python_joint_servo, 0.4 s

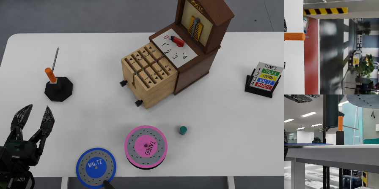R joints 18 -14 51 -81 -88 -16 35, 239 116 2, 76 65 1, 0 1 -100, 4. L joints 39 42 3 -126 33 -5 16, 432 300 170, 98 -10 -15, -10 -100 -1, 45. Camera 139 -4 858, 44 1 -90, 0 -100 -1
right.servo_j([0.320, -0.236, 0.894, -1.422, -1.537, -0.280, 0.604])
right.gripper.move(0.004)
left.servo_j([0.677, 0.733, 0.054, -2.195, 0.580, -0.089, 0.279])
left.gripper.move(0.045)

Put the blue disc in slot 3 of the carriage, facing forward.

right.servo_j([0.373, -0.329, 0.903, -1.653, -1.473, -0.298, 0.427])
right.gripper.move(0.000)
left.gripper.move(0.044)
